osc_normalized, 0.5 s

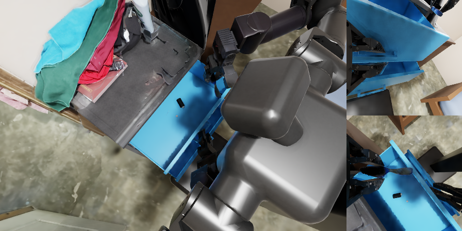R 243 -226 15, 0 0 -100, 61 79 0, 36. L 121 -37 -142, 44 -62 -65, -83 0 -56, 30. Camera 135 201 835, 16 -21 -96, -79 -61 0

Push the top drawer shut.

[0.000, 0.000, 0.000, 0.000, 0.000, 0.000, 1.00, 0.171, -0.003, -0.001, 0.000, 0.000, 0.000, 0.41]
